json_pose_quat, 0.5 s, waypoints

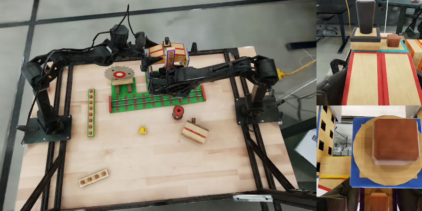R 186 -91 189, 87 4 -50, -5 100 0, 31. L 256 -51 201, 4 -97 -25, -100 -4 0, 63. Camera -261 -15 890, 36 -2 -93, -9 -100 -2
{"right": {"position": [0.186, -0.091, 0.189], "rotation": [0.500, -0.023, 0.866, 0.011], "gripper": 0.031}, "left": {"position": [0.256, -0.051, 0.201], "rotation": [0.426, 0.569, -0.546, 0.443], "gripper": 0.063}}

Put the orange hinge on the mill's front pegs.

{"right": {"position": [0.196, -0.093, 0.191], "rotation": [0.503, -0.017, 0.864, 0.010], "gripper": 0.000}, "left": {"position": [0.246, -0.055, 0.199], "rotation": [0.436, 0.561, -0.556, 0.432], "gripper": 0.023}}
